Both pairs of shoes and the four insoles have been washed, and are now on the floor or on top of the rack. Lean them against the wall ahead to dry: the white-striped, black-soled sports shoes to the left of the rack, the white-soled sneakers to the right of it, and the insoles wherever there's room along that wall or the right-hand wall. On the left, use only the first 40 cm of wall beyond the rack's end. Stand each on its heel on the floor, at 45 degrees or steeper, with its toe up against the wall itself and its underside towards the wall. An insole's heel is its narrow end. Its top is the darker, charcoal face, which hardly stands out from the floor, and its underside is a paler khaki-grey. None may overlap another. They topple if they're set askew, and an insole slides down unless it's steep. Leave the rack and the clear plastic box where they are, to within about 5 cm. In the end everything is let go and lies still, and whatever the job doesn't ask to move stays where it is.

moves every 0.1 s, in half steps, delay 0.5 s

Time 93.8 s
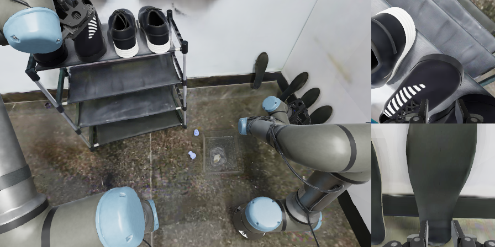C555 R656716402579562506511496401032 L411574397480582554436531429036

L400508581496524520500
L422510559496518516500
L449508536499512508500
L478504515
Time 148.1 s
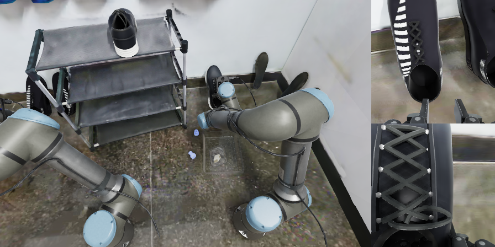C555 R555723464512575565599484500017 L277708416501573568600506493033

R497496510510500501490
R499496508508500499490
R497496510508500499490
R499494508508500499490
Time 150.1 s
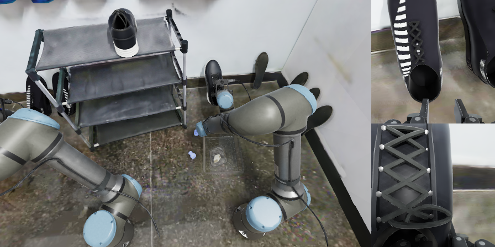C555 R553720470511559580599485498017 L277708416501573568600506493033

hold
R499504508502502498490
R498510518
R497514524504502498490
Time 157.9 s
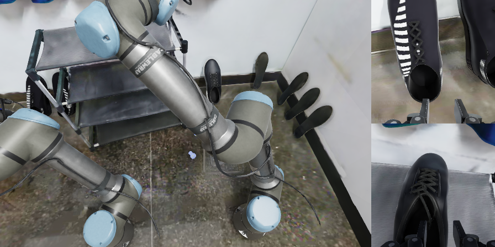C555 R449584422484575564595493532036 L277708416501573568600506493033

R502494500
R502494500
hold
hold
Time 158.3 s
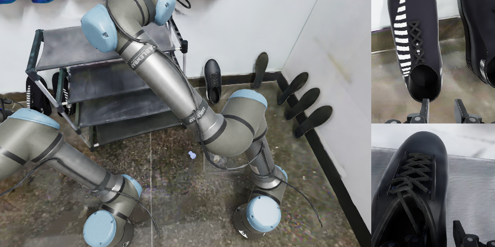C555 R449594428487580558595493532036 L277708416501573568600506493033

hold
R500502500500500500465
R500502500500500500465
R500500500500500500466
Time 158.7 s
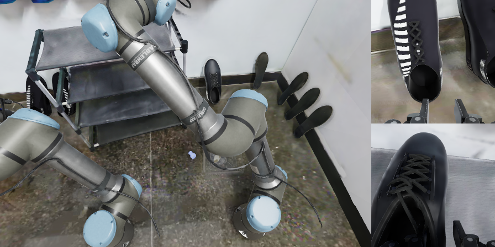C555 R449593428486580558595493532036 L277708416501573568600506493033

R502494498502500500483
R500496498500500500487
R498500500500500500488
R500498500500500500488
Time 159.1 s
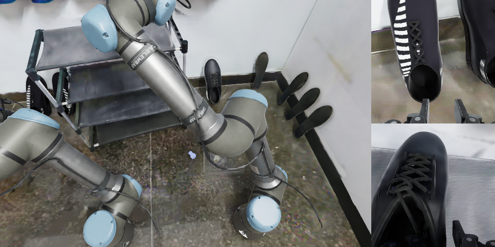C555 R449594428487580558595493532018 L277708416501573568600506493033

R500504502
hold
hold
hold
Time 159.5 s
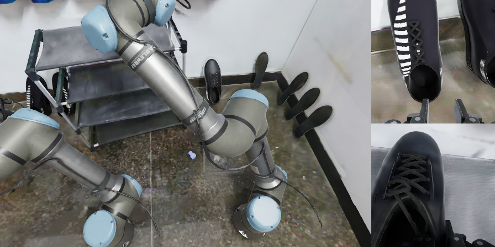C555 R449593427486580558595493532013 L277708416501573568600506493033

hold
hold
hold
hold
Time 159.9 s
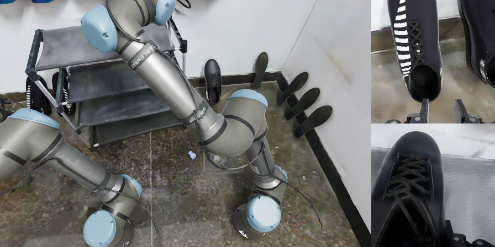C555 R450593428487580558595492531013 L277708416501573568600506493033

R507474491505500505490
R523422473513500512490
R530398465516500514490
R523428477511500509490
R509476493503500504490
R504496498
R502496498
R504496500
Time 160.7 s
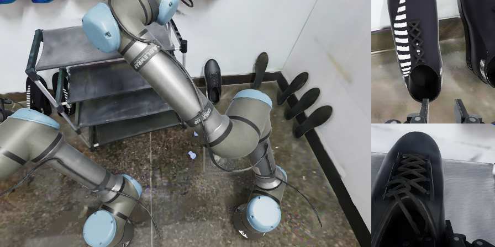C555 R452583424483576563595495531013 L277708416501573568600506493033

R502496500
hold
hold
hold
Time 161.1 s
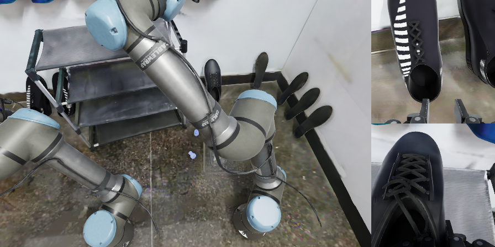C555 R453580423482575564595496531012 L277708416501573568600506493033

hold
R518496502
R564488504496494502490
R627476503489488505490
R678468493487482508490
R703464474488480513490
R703468454494476515490
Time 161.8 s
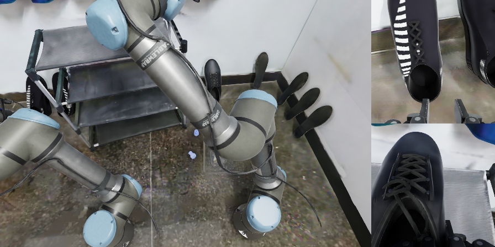C555 R454580423481574564595497531012 L277708416501573568600506493033

R683474439498476516490
R644480439502480514490
R588488454503488508490
R537494478502496504490
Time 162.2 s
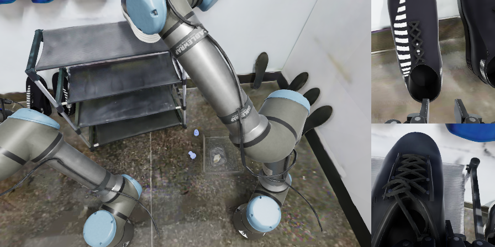C555 R482575422472578556592503540012 L277708416501573568600506493033

R509500495
hold
hold
hold
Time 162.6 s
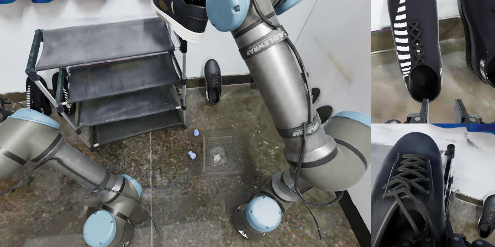C555 R510571412458575552585511552012 L277708416501573568600506493033

hold
R507506509
R532526532502504498490
R569558561503510494490
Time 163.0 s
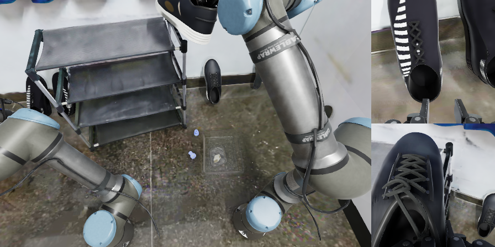C555 R511571411458575552585512552012 L277708416501573568600506493033

R608592586505516493490
R646614594505520491490
R676636590507522489490
R699646572506524487490
R706652549506524487490
R700644526503522488490
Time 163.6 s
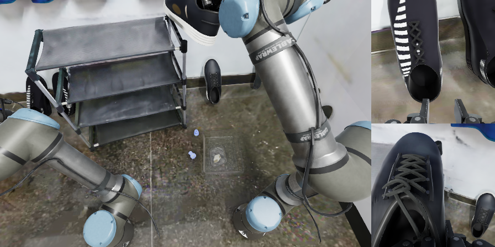C555 R521580420463575555588509547012 L277708416501573568600506493033

R677628505503518490490
R640602493503514492490
R588564490503508494490
R537528494
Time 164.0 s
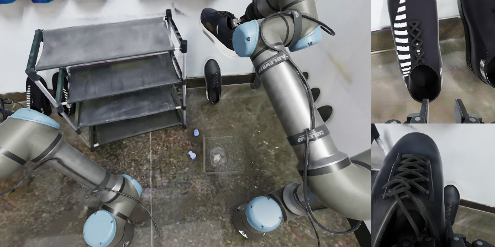C555 R556606435478575563594500534012 L277708416501573568600506493033

R508506499
hold
hold
hold
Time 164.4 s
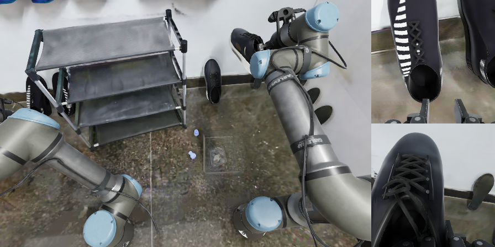C555 R583626435488574566597494524012 L277708416501573568600506493033

R501512508
R502548534498502500490
R506602569496504498490
R511658596495506495490
R515700607495506493490
R520734599493508493490
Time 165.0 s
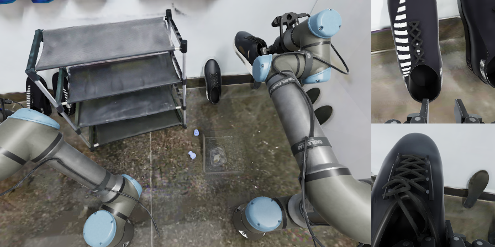C555 R584627435488574566597494524012 L277708416501573568600506493033

R524756584493508491490
R529762558493508491490
R530754532493506491490
R529732508493506493490
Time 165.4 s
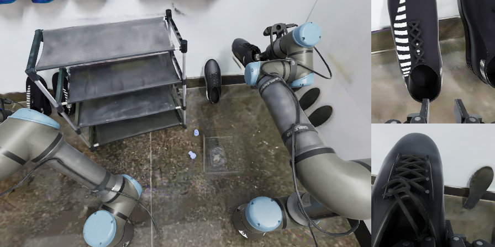C555 R586652450492576565597492522012 L277708416501573568600506493033

R527696491495506493490
R522650485497504496490
R516594486
R507542493
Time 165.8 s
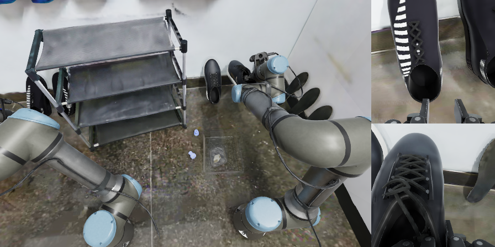C555 R590698462499578562598488518012 L277708416501573568600506493033

R502512498
hold
hold
hold
